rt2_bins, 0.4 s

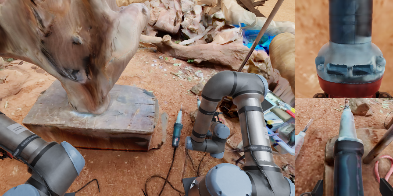R 497 -580 -108, 65 -22 -73, -9 -97 21, 87. L 452 748 -223, -9 -16 -98, 88 -47 0, 58. Camera -113 1 886, 66 -13 -74, -13 -99 6

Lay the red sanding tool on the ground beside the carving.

0 128 128 128 128 128 128 1 128 128 113 128 128 128 204
